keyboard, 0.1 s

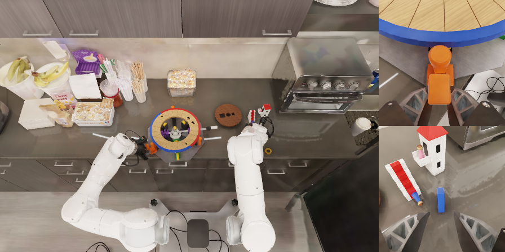R 401 1169 687, 35 73 58, 86 0 -51, 32. L -233 1203 562, 39 87 31, 61 1 -79, 12. Camera 1234, 0 86 51, 100 1 0

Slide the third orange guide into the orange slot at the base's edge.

R> x1 L> z13
